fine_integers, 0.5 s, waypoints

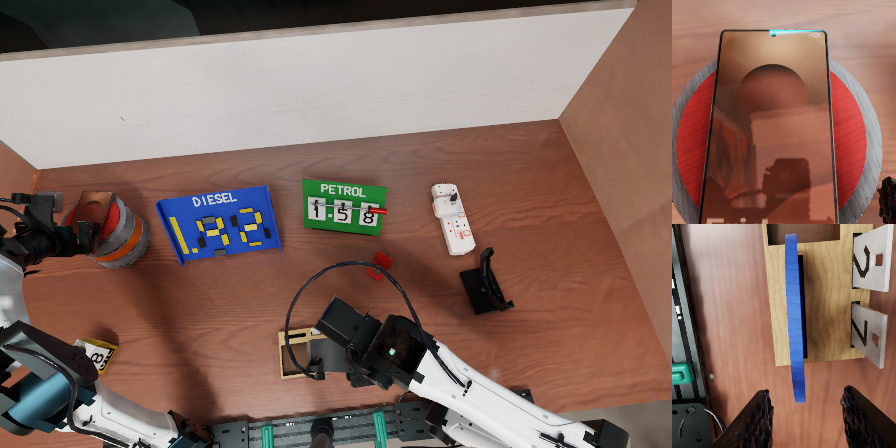R 128 -80 160, 9 18 -98, 100 2 10, 34. L 455 504 174, 69 -7 -72, -12 -99 -1, 95. Camera 49 -50 878, 45 -3 -89, -10 -99 -2
12774,-8008,15958,-21314,-22039,-2965,3402,45509,50450,17406,28745,-1782,11670,9497

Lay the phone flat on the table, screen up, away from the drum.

12786,-8016,15947,-21321,-22045,-2959,3392,46949,50255,16199,28475,-1894,11802,9541
